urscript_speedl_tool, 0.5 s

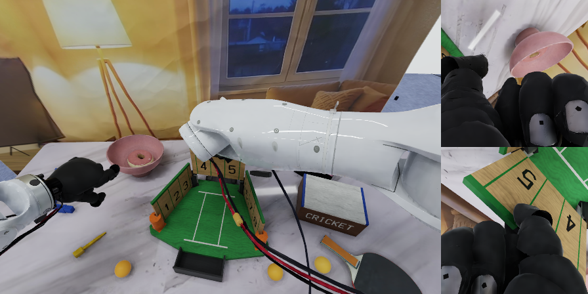R 3 429 417, 25 97 -5, -18 0 -98, 4, tips -46 -122 187, -37 -133 191, -50 -116 104, -25 -109 113, -14 -106 107. L -303 424 300, 14 96 26, 11 -27 95, 32, tips -24 117 209, -10 148 210, -23 116 122, -2 109 119, 11 106 111. Camera 619, -1 69 72, 100 2 0

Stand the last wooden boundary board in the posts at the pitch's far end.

speedl(in_tool([-0.008, -0.001, 0.015, 0.07, 0.01, 0.00]), a=5) # right
rq_move(255) # right
set_thumb([0.000, 0.000, 0.000]) # right
set_index([0.000, 0.000, 0.000]) # right
set_middle([0.000, 0.000, 0.000]) # right
set_ring([0.000, 0.000, 0.000]) # right
set_little([0.000, 0.000, 0.000]) # right
speedl(in_tool([0.000, 0.000, 0.000, 0.00, 0.00, 0.00]), a=5) # left
rq_move(164) # left
set_thumb([0.000, 0.000, 0.000]) # left
set_index([0.000, 0.000, 0.000]) # left
set_middle([0.000, 0.000, 0.000]) # left
set_ring([0.000, 0.000, 0.000]) # left
set_little([0.000, 0.000, 0.000]) # left
